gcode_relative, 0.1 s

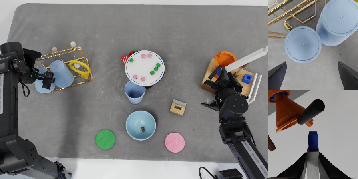R 371 -292 224, 98 -12 -16, 17 87 45, 16. L 361 396 163, 30 2 -95, -19 -98 -8, 75. Camera -2 2 976, 37 3 -93, 2 -100 -2

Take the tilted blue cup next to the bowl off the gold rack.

T1 G91 G1 X-2.7 Y-12.9 Z-3.1 A-2.1 B0.6 C-0.9 S0.0
T2 G91 G1 X0.6 Y3.4 Z-1.4 A0.7 B-0.4 C-0.9 S75.1
